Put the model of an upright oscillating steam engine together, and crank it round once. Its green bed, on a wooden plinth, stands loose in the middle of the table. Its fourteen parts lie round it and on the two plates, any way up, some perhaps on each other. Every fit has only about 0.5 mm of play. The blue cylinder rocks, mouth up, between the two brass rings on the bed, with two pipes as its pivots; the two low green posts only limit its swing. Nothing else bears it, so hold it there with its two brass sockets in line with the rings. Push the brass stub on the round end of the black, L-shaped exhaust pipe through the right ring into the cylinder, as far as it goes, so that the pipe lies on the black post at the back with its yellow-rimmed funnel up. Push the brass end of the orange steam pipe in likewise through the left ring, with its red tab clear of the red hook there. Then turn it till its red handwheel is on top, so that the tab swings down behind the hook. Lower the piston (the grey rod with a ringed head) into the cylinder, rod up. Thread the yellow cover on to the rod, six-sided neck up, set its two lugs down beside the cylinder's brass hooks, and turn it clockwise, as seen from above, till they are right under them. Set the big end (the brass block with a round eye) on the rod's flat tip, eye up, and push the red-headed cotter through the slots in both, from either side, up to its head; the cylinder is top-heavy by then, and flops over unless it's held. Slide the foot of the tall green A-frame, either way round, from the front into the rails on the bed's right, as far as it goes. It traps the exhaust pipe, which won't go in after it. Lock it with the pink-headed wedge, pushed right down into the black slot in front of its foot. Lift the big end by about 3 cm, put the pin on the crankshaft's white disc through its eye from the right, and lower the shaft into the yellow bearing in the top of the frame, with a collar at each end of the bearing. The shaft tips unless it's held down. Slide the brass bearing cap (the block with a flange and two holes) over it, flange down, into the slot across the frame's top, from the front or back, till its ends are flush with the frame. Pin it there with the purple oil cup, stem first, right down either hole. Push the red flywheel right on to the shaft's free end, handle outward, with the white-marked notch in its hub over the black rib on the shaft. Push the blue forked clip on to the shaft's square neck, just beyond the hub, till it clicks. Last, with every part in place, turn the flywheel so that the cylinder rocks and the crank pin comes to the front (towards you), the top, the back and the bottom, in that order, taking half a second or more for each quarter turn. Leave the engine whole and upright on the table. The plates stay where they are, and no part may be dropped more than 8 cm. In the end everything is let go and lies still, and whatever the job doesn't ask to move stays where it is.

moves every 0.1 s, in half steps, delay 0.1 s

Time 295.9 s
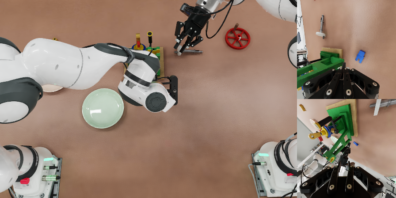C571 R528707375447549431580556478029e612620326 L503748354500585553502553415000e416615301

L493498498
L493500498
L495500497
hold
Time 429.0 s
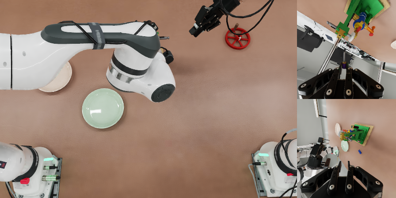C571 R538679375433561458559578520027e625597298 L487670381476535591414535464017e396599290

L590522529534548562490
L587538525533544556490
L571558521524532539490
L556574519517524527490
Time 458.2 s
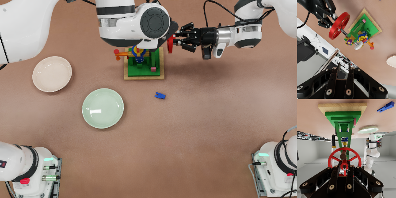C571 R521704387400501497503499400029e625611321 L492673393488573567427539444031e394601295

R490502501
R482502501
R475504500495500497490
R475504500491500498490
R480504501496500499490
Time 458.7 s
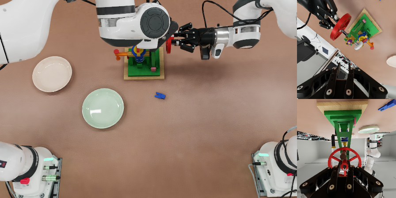C571 R519704387400501497503499400029e624611321 L492673393488573567427539444031e394601295

R486502503500500498490
R492502502508498498490
R495502503514498499490
R494502501500500498490
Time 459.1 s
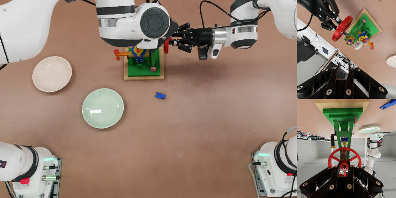C571 R517704387400501497503500400029e623612321 L492673393488573567427539444031e394601295

R494504501485500498490
R492504502489500497490
R492502502500500498490
R488502503
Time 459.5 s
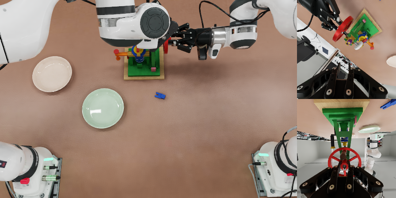C571 R516704387400501497503499400029e623612321 L492673393488573567427539444031e394601295

R486502501501500498490
R482502501
R480502501
R478502502
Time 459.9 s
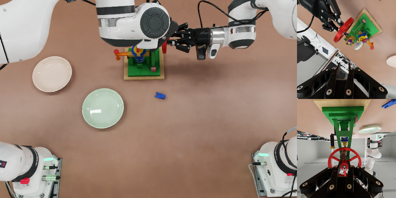C571 R514704387400501497503500400029e622612321 L492673393488573567427539444031e394601295

R484504502
R484504502
R484504502
R488502503
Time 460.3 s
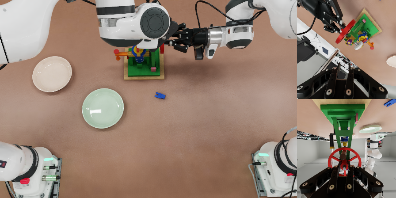C571 R512704387400501497503500400029e621613322 L492673393488573567427539444031e394601295

R492502502
R494502501
R494502501
R494502501
R494502501
R494502501
R494502501
R494502500
R494502500
R494502500
R494502500
R494502500
R494502500500498500515 L484490494500508502500
R494502500500498500515 L470482487500514502500
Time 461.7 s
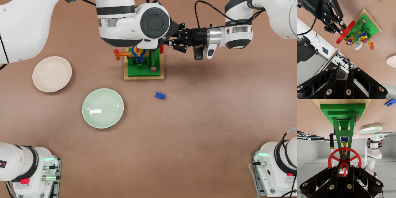C571 R512704387400502497503500400029e621613322 L492673392488573567427539444031e394600294

R494502500500498500515 L438462474500524502500
R496502501500500498508 L410446461499532504500
R502506500 L376424449503540505500
R502506500 L353410440508544506500
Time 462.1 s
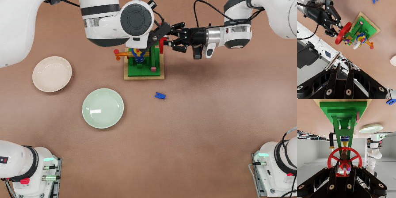C571 R511704388400501497503500400044e621613322 L488671390499576565421539453031e389597284

R502506500 L348410439512540507500
R502506500 L355414440514536507500
R502506500 L389432444509530504500
R502506500 L425452449505526503500
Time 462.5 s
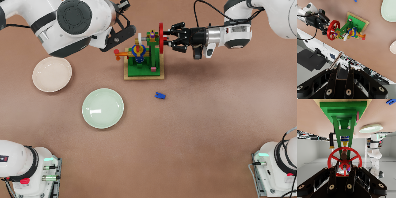C571 R511704388400501497503500400044e621613322 L468659384511574566412539471031e382592256

R502506500 L462474464502520500500
R502506500 L490490478500514500500
R502506500 L505498486498510500500
R502506500 L510500489498508500500
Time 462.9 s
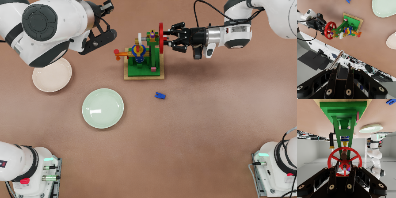C571 R511704388400501497503500400044e621613322 L460655380515573567410539478031e376593245

R502506500 L510496491498508500500
R502506500 L510496491498508500500
R502506500 L507496494498506499500
R502506500 L503496497
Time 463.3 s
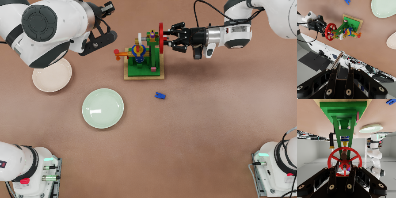C571 R511704388400501497503500400044e621613322 L461655379516573566410538480031e376593245

R502506500
R502506500
R516506500
R531506498
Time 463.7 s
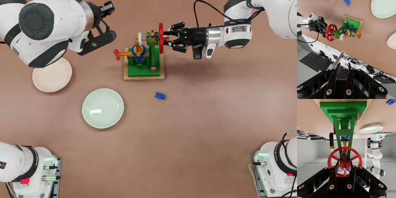C571 R511704388400501497503500400044e621613322 L461655379517573566410539481031e375593245

R565504498
R602502497500498500500
R634506460518476498500
R653504420534456496500
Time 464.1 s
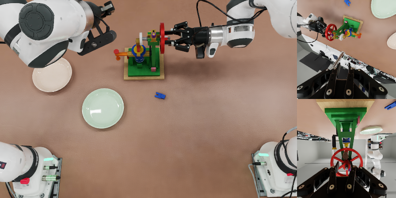C571 R516706389400503496504501400044e623613322 L461655379517573566410539481031e375593245

R639502399550440494500
R617498390556434494500
R586496392560430493500
R565494399562426493500
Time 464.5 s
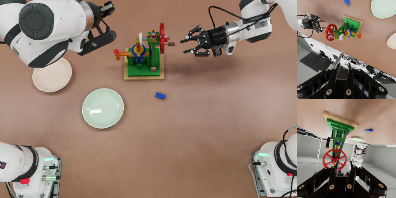C571 R534710378405512470532524408044e628612323 L461655379517573566410539481031e375593245

R551496409564424490500
R547498416564424490500
R541500419562424491500
R540502420562424491500
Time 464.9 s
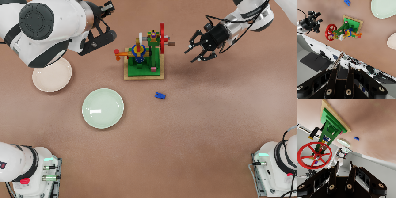C571 R539711367423531445563548439044e626611320 L461655379517573566410539481031e375593245

R538504422561424489500
R535508427561424487500
R530510432563424486500
R529512437563424486500
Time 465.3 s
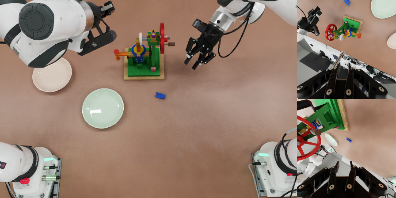C571 R539713357449555434581557485044e621608315 L461655379517573566410539481031e375593245

R526516440563424486500
R528518441563426486500
R528524439563426486500
R530528439562426484500
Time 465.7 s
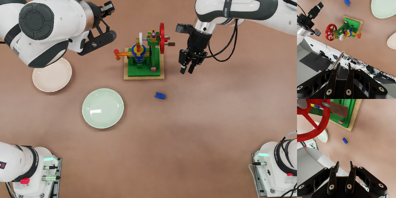C571 R535716351476579443580549535044e616603307 L461655379517573566410539481031e375593245

R530532441564426484500
R527534444563426482500
R518540450563426482500
R511544454563426482500
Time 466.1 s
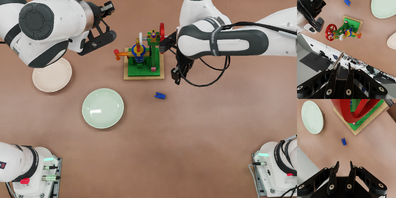C571 R530720344498595469561526575044e612600297 L461655379517573566410539481031e375593245

R480570468547446484500
R451592479531466486500
R444608508515484488500
R441622538505494488500
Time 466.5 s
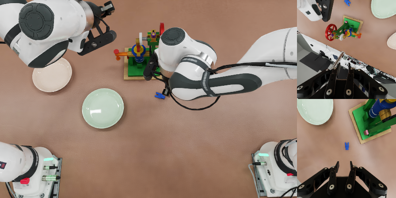C571 R519728336506600495537502593044e607601294 L461655379517573566410539481031e375593245

R471616547499500490500
R500606548499502490500
R524572537501502489500
R536536528503502489500
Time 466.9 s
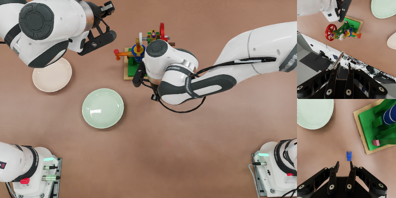C571 R509744338506600495535503594044e597610304 L461655379517573566410539481031e375593245

R538508521505502488500
R540496519505502488500
R542496518505500488500
R546498517505500488500
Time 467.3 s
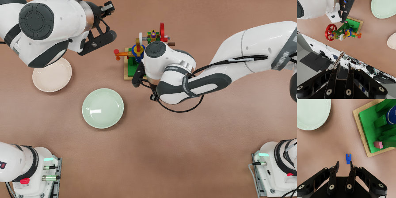C571 R508747339506600494535503594044e595612306 L461655379517573566410539481031e375593245

R545498513505500488500
R535496508504502491500
R525496500502500493500
R515496494
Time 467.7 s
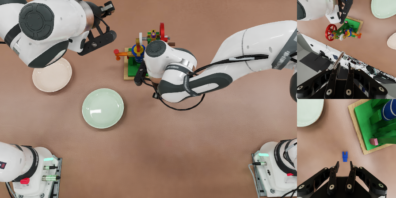C571 R512747342510599496536500593044e596612306 L461655379517573566410539481031e375593245

R508498492
R505500495
hold
hold
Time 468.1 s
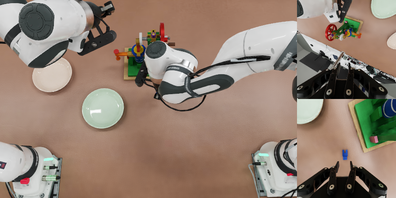C571 R514747341512599497535499594044e596611305 L461655379517573566410539481031e375593245

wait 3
R496502501
hold
R496502501
hold
R496502501
R498518500499502502500
R498536500
R500550500
R502560500
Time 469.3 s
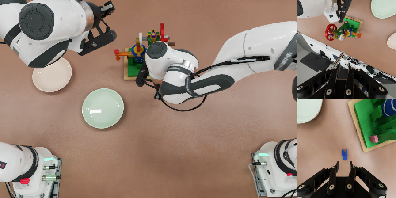C571 R514748341511599497535499594044e596612305 L461655379517573566410539481031e375593245

R501560498
R500556498
R497544497
R497534497
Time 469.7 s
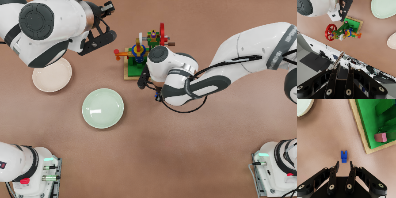C571 R515755341511599496536500593044e594614308 L461655379517573566410539481031e375593245

R495522497
R496514499
R494510500
R494508500
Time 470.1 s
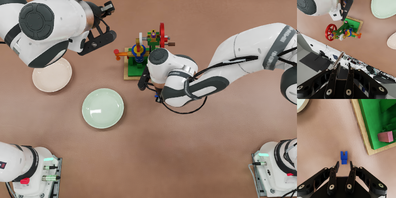C571 R516758341511599496536500593044e593616309 L461655379517573566410539481031e375593245

R496508499
R496508499
R496506501
R497502503
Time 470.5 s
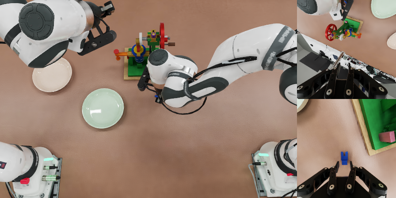C571 R515759340511599496536500593044e593616309 L461655379517573566410539481031e375593245

R497500503
R497498503
R497498503
R497498503
hold
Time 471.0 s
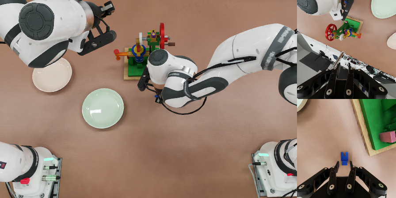C571 R515759340511599496536500593044e593616309 L461655379517573566410539480031e375593245

hold
hold
hold
R502500500500500500460
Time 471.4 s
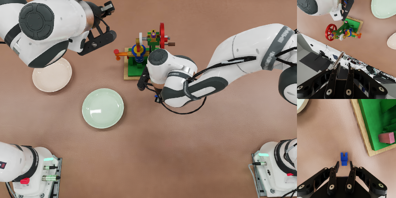C571 R515759341510599496536500593044e593616309 L461655379517573566410539480031e375593245

R502500500500500500460
R502500500500500500460
R502500500500500500474
R502500500500500500481
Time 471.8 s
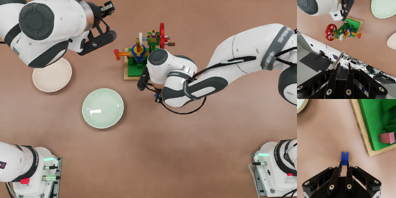C571 R515759341510599496536500593020e593616309 L461655379517573566410539480031e375593245

R502500500500500500481
R502500500500500500481
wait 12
R502488500
R502476500
R502454500
R502434500
R503426497
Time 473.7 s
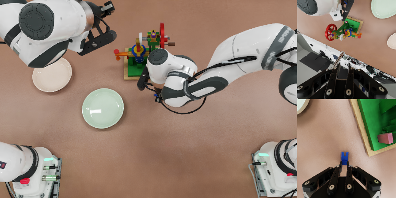C571 R514758341510599497536499593020e593616309 L461655379517573566410539480031e375593245

R504426493
R505444488
R506464484
R506480482494502500490
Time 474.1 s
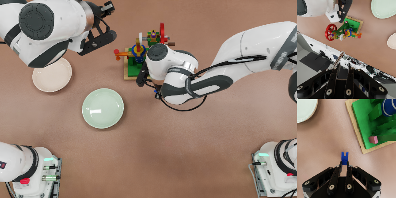C571 R514750343510599499536497593020e595612306 L461655379517573566410539480031e375593245

R508486482494502500490
R507488486
R506488492
R503490497
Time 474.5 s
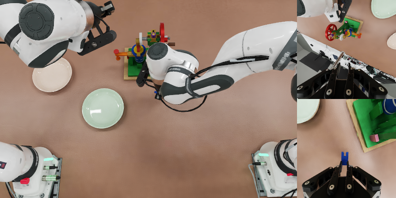C571 R515749341511599497537499593020e596612305 L461655379517573566410539480031e375593245

R502494500
hold
hold
hold
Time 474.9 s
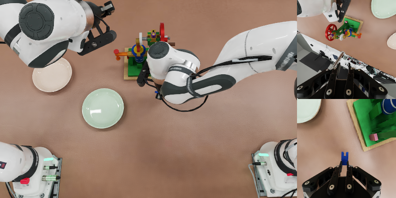C571 R515747341511599497537499593020e597610304 L461655379517573566410539480031e375593245

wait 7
R510486491
R523470484
R549434473
R572400465
R592360471
R603334476
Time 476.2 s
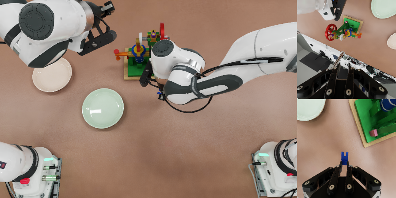C571 R519740337510599494537502593020e602606300 L461655379517573566410539480031e375593245

R597322492488518503490
R587324503473534507490
R565346521457550511490
R546370536450560513490
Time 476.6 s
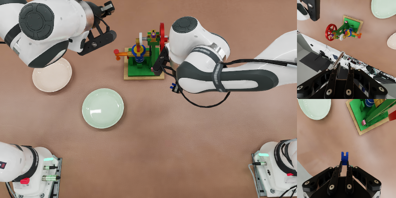C571 R532714334508598484546511588020e615595285 L461655379517573566410539480031e375593245

R522394548443564512490
R507410552439566513490
R495422555437568512490
R488430559436568510490
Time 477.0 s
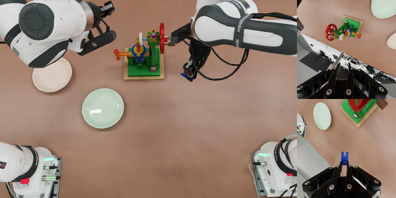C571 R538696338490589456569538561020e621594284 L461655379517573566410539480031e375593245

R483436562434568508490
R479440565434568508490
R478446567434568507490
R480450569434568507490
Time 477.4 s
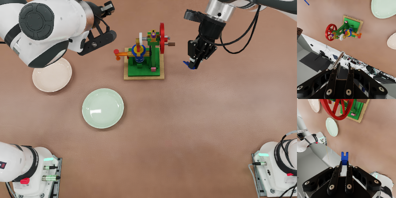C571 R537685345464569438579558518020e622596293 L461655379517573566410539480031e375593245

R479456571434568507490
R479460571432568507490
R477468572432566507490
R478476569432566507490
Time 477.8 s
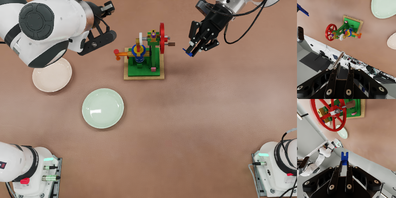C571 R534677355436544436572562470020e624598299 L461655379517573566410539480031e375593245

R476486570432566507490
R475494570429566506490
R468506578431568505490
R463518584431568505490
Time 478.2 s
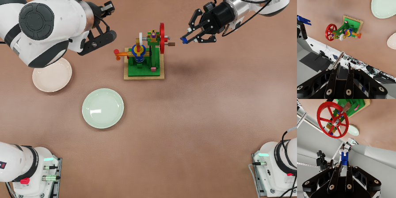C571 R529672365414517452550549429020e626599302 L461655379517573566410539480031e375593245

R453536590431566505490
R444550597431564505490
R442568587443552502490
R441578575453538502490
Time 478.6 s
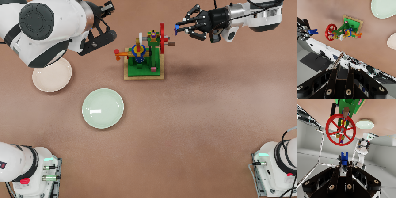C571 R522674380402500482517524404020e625600304 L461655379517573566410539480031e375593245

R459578550467522500490
R475574533479512497490
R487552524487506497490 L508510500499490496500
R491532523493502496490 L516518500498482492500
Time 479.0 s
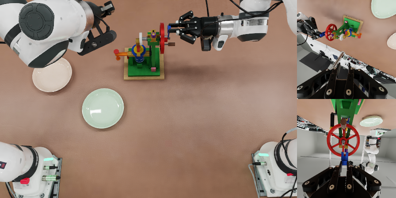C571 R517684385400496495505509401020e623603309 L461655379517573566410539480031e376593245

R490516519 L531536500497464486500
R490510519 L542548504496452484500
R492512517 L556564509493440479500
R491514515 L567570512492432475500
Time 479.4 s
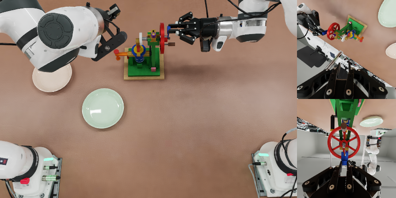C571 R517685386400496496504508400020e622604311 L466660377511574567419546463031e381593247

R492514510 L572574515491426471500
R493512506 L575574518490424469500
R495508503 L579574519490424468500
R498504500 L582574521489426466500
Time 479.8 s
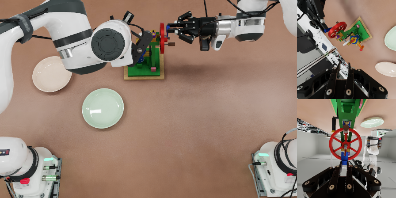C571 R516687387400498496504507400020e622605312 L475672375494575566446553435031e389594259

L580570523487434464500
L576574524485440465500
R503498497 L563570521485454473500
R503498495 L550560516489464482500
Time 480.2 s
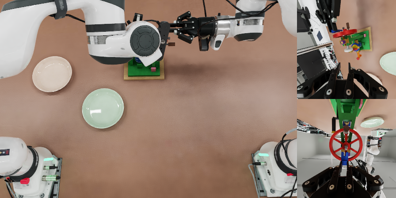C571 R516687388400498496504506400019e622605312 L485680376485579559482557420031e389597287

R503498495 L532534511496478491500
R503498495 L517510510501488498500
R503498495 L508492508507496502500
R501496498 L502488510509498504500
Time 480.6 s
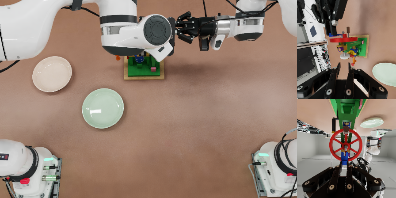C571 R516687388400498496504507400019e622605312 L489687377483584551496552414031e391603300

R501496498 L500490508509500504500
R501496498 L500494508507500504500
R501496498 L500496506505500503500
R501496498 L499498504
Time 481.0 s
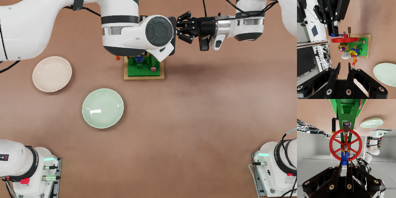C571 R516687388400498495504507400019e622605312 L490686377483583553496554416031e392603300

R501496498 L499498504
hold
hold
hold
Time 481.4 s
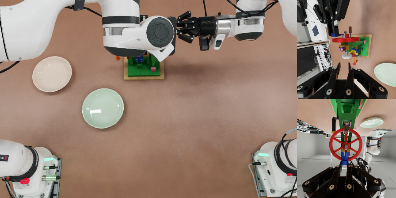C571 R516687388400498495504507400019e622605312 L490686378482582554496554416031e392603300

hold
R501502498
R505506497496502499490
R511510495493502498490
R511510495494502500490
R509508496
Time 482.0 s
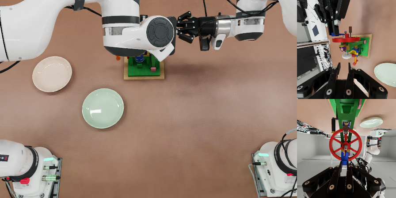C571 R516687388400498496504505400019e622605312 L490686378482582554496554416031e392603300

R507504496
R505500497
R503500497
R503498497
R503498497
